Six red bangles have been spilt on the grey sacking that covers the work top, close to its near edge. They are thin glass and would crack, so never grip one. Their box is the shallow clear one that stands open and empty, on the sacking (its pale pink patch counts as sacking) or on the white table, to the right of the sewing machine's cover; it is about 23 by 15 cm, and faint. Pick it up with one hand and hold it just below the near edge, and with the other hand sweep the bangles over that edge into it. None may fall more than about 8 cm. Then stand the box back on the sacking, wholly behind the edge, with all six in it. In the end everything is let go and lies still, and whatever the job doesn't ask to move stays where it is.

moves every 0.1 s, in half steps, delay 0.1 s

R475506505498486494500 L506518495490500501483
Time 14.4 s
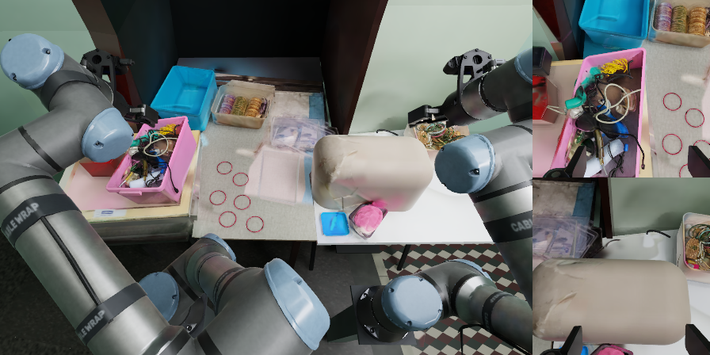C558 R602631370500588548600500499088 L420631371500588547600500499087

R452512511497472490500 L513534487479500499483
R404526523494442477493 L522564476460502499460
R365538532492418468493 L528586469446502501460
R330548540490398459489 L535600463436502501460
R307554543487384453489 L538610458430502504460
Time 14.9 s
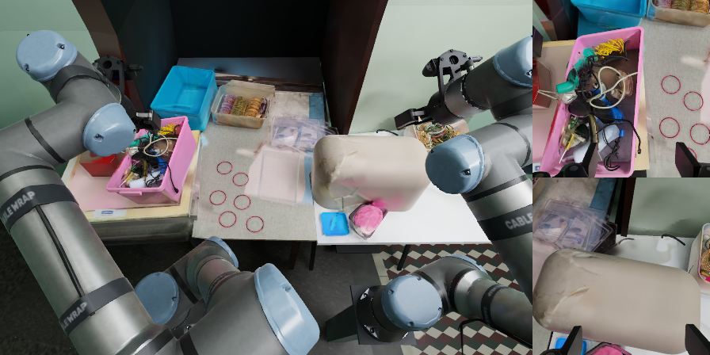C558 R590634374497589545597491525082 L423640369501595531600499498060

R294556547486378452490 L535598463437502503460
R287556547486374449491 L530584467444502502460
R283556548486372449489 L520558478463502502460
R283558548486370449490 L513536487476502502466
R283558548486370449489 L506518492487502500475
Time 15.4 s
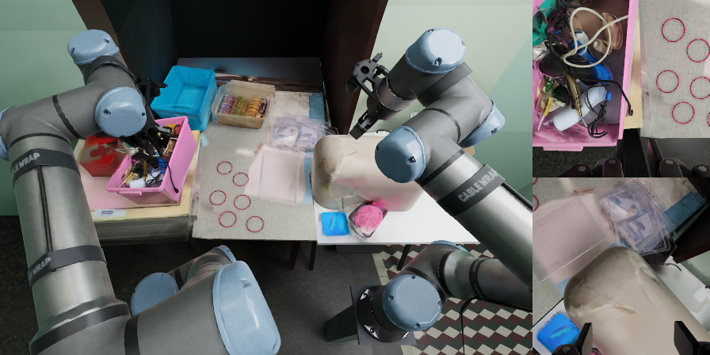C558 R559643381495594535557474578072 L427653364500600503600500497012

R283558548486368449490 L503508497493500501487
R286562546486368449490
R288566546486368449491
R302580543486370449490
R310590541486370449491
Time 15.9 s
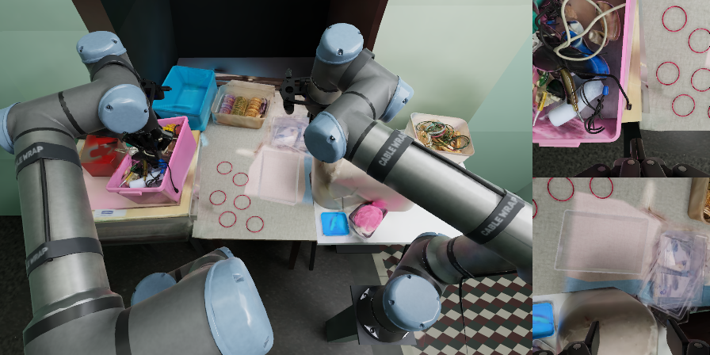C558 R527652388500597526488474596058 L428654363500600500600500497000

R328608534485370448490
R341622531485370448490
R360642526485370448490
R375656521483370449490
R393668516485374450490
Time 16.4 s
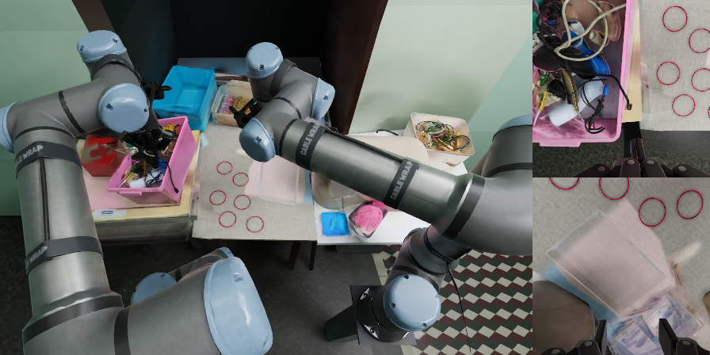C558 R503670393511597522425494566048 L427654363500600500600500497000

R408676512486376452491
R430656506488396461493
R447636502490414466494
R467594501494442477500
R482560500496464485500
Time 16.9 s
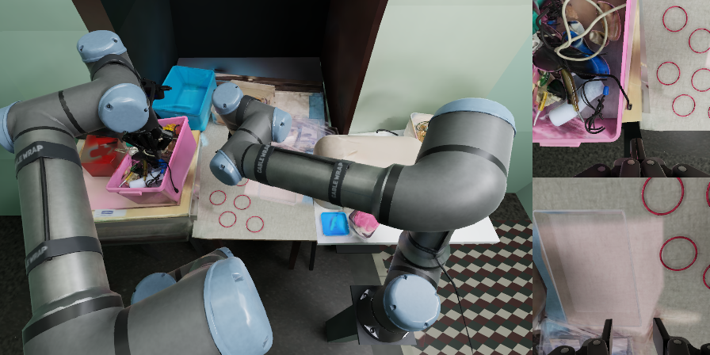C558 R491693395519595524403515517037 L427654363500600500600500497000

R490534501498480491500
R494518499499490496500
R497508500
R499504498
hold
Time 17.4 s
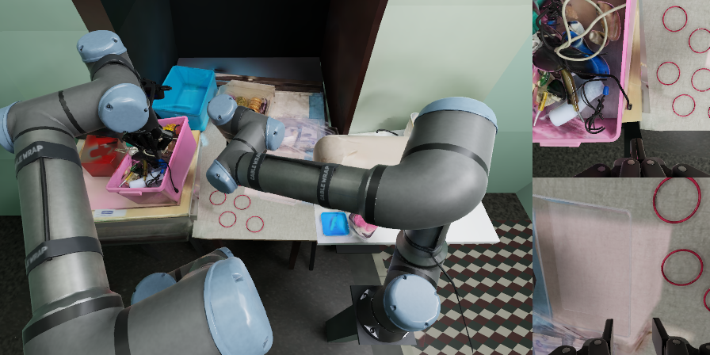C558 R490697395520595524402519508037 L428654363500600500600500497000

hold
R503522500
R505544503
R512580508
R519610510
R523626512
R525634511
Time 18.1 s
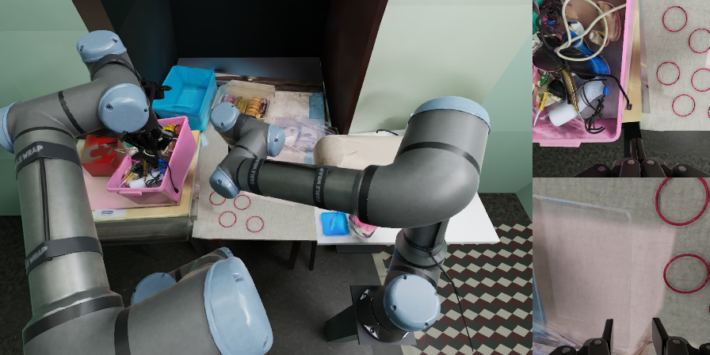C558 R492709396520595525402519508037 L428654363500600500600500497000

R525626508
R522616505
R521600503
R518588500
R514562501500500500463
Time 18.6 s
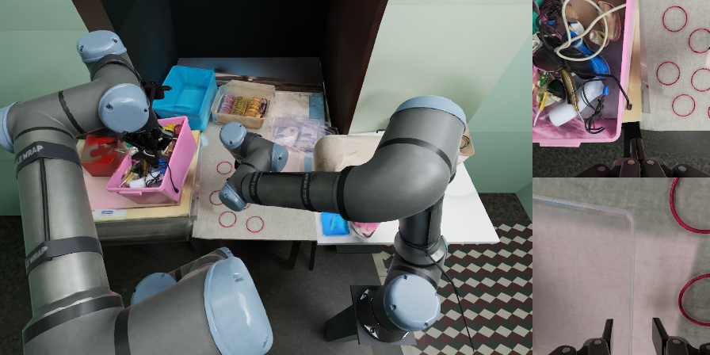C558 R495724396520595525402519508037 L428654363500600500600500497000

R508540501500500500463
R506522501500500500463
R504510502
R503504500500500500476
R503502500500500500491
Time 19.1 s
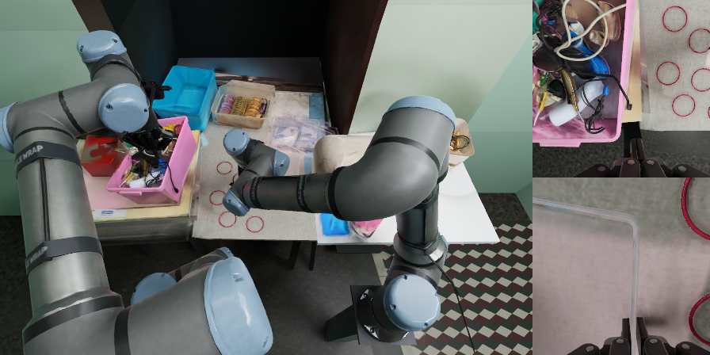C558 R496729396520595525402519508004 L428654363500600500600500497000

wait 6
R501482502
R498460501
R496418501
R490378503
R487354503
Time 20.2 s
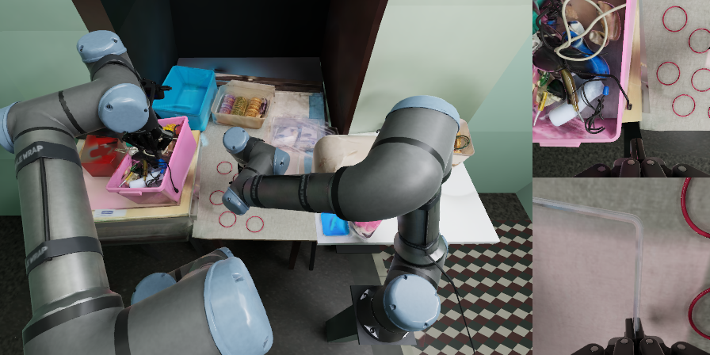C558 R495721396520595524402519508003 L428654363500600500600500497000

R486340502
R487358500
R490378501
R493416501
R494446499
